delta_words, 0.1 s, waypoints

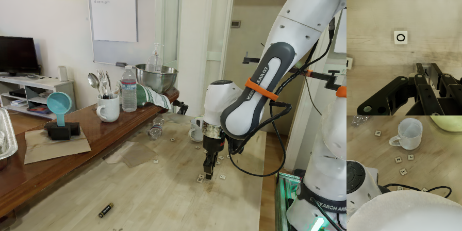R 156 494 647, 0 100 0, -40 0 -92, 17. Camera 518, 2 38 92, 100 -5 0

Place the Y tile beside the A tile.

R left 2 away 2 tipaway 0 close 17
